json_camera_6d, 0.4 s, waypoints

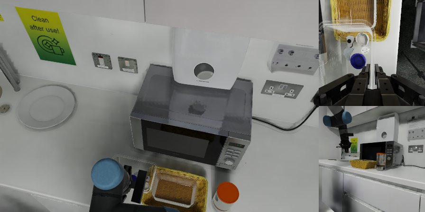R -112 282 890, 5 41 91, -22 89 -39, 9. Camera 1025, 0 -61 -79
{"arm": {"position": [-0.112, 0.282, 0.890], "rotation": [0.973, 0.182, -0.141, -0.224, 0.892, -0.394], "gripper": 0.009}}

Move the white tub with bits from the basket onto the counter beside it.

{"arm": {"position": [-0.176, 0.322, 0.953], "rotation": [0.975, 0.177, -0.137, -0.217, 0.893, -0.395], "gripper": 0.000}}
